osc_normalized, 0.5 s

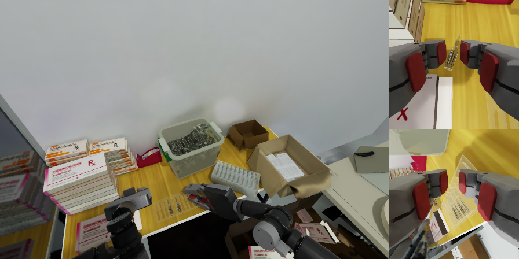R 516 21 37, 49 66 -57, -33 -47 -82, 29. L 516 264 31, 61 22 -77, 36 -93 2, 31. Base. Camera 79 -2 814, 75 0 -66, 1 -100 1

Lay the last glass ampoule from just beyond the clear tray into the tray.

[0.000, 0.000, 0.000, 0.000, 0.000, 0.000, 0.43, 0.000, -0.001, -0.028, 0.000, 0.000, 0.000, 0.45, 0.000, 0.000, 0.000]
